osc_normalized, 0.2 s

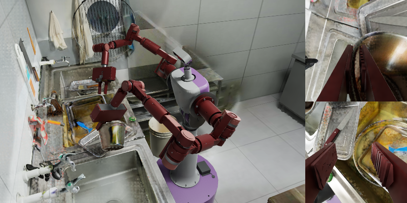R 560 -197 200, 27 58 -77, 66 -69 -29, 40. L 636 142 200, 50 -20 -85, -84 -34 -41, 7. Base. Camera 681 1070 970, -28 -78 -56, -94 34 0

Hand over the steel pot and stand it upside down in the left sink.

[-0.058, -0.311, 0.007, -0.147, -0.100, -0.050, 0.13, 0.046, 0.124, -0.067, 0.278, -0.001, -0.225, 1.00, 0.000, 0.000, 0.000]
